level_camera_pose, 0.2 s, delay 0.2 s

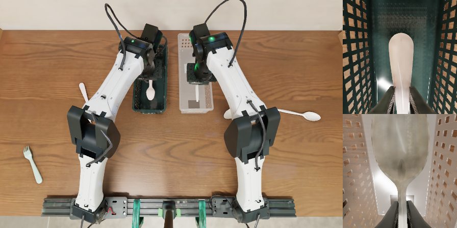R 101 661 310, -5 100 4, 100 5 -1, 10. L -84 672 346, 1 98 21, 100 -1 -1, 16. Camera 750, 0 96 27, 100 0 0
R525665328495600504600505499010 L479668336501598521600499499016

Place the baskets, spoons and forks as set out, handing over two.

R524681326499600498600501502000 L479681335498599514600502499000
